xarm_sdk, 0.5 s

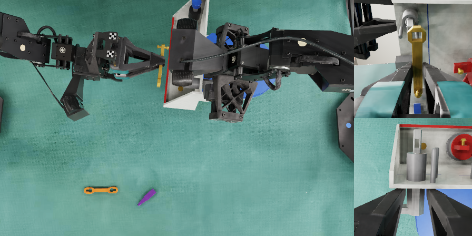R 43 -57 193, 8 31 -95, 100 -8 6, 18. L 85 33 179, -8 -100 -3, 5 2 -100, 10. Camera -143 22 801, 20 -4 -98, 2 -100 4
right.set_servo_cartesian([42.8, -57.4, 193.2, 176.4, -18.3, 86.5])
right.set_gripper_position(215)
left.set_servo_cartesian([84.8, 33.1, 178.8, -91.6, 2.7, 175.3])
left.set_gripper_position(119)

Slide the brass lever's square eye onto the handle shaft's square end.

right.set_servo_cartesian([42.8, -57.3, 193.2, 176.4, -18.3, 86.6])
right.set_gripper_position(0)
left.set_servo_cartesian([87.8, 29.1, 184.8, -90.5, 2.9, 175.5])
left.set_gripper_position(0)
